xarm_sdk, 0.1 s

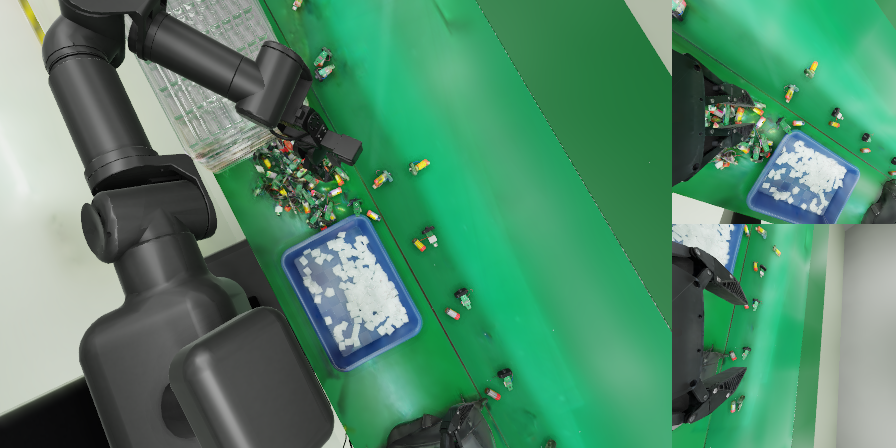R 371 -332 234, 78 22 -59, 27 -96 0, 108. L 275 285 98, 17 -32 -93, -78 -62 7, 35. Camera 207 89 1047, 3 7 -100, 93 -38 0
right.set_servo_cartesian([371.0, -331.9, 233.6, -179.9, -54.0, 15.6])
right.set_gripper_position(850)
left.set_servo_cartesian([274.6, 285.4, 98.0, 175.7, -21.0, -49.9])
left.set_gripper_position(273)

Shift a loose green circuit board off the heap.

left.set_servo_cartesian([285.3, 287.9, 90.8, 178.0, -16.7, -54.7])
left.set_gripper_position(270)
